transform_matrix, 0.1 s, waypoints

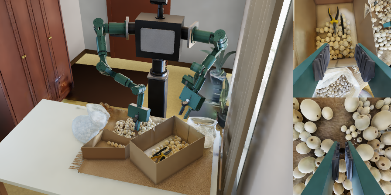R 407 -52 41, 28 -6 -96, -29 -96 -3, 10. L 465 265 263, 34 -32 -88, -68 -73 1, 40. Camera 1853 384 1335, -80 -20 -56, -24 97 0
right matrix: 0.914 -0.289 0.284 0.407 -0.285 -0.957 -0.056 -0.052 0.288 -0.030 -0.957 0.041; gripper: 0.010
left matrix: 0.651 -0.679 0.340 0.465 -0.597 -0.734 -0.324 0.265 0.470 0.007 -0.883 0.263; gripper: 0.040

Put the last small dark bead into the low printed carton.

right matrix: 0.935 -0.155 0.320 0.419 -0.161 -0.987 -0.007 -0.059 0.317 -0.045 -0.947 0.061; gripper: 0.000
left matrix: 0.652 -0.681 0.334 0.464 -0.600 -0.733 -0.321 0.265 0.463 0.009 -0.886 0.260
